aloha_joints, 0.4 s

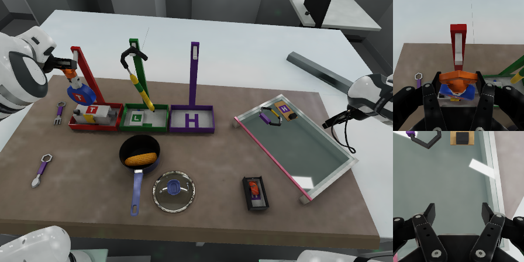R joints -13 -9 -8 -127 12 130 -52, 527 -563 214, 23 12 -97, 43 -90 -1, 70. L joints 27 -21 -24 -133 -32 159 29, 609 473 348, 71 1 -70, 2 -100 0, 59. Camera 5 0 851, 57 -2 -82, 4 -100 5
[0.475, -0.373, -0.417, -2.328, -0.561, 2.768, 0.499, 0.67, -0.219, -0.153, -0.144, -2.222, 0.214, 2.262, -0.914, 0.80]

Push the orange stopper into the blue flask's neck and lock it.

[0.474, -0.380, -0.415, -2.338, -0.563, 2.765, 0.500, 0.21, -0.218, -0.145, -0.144, -2.215, 0.214, 2.261, -0.916, 0.79]
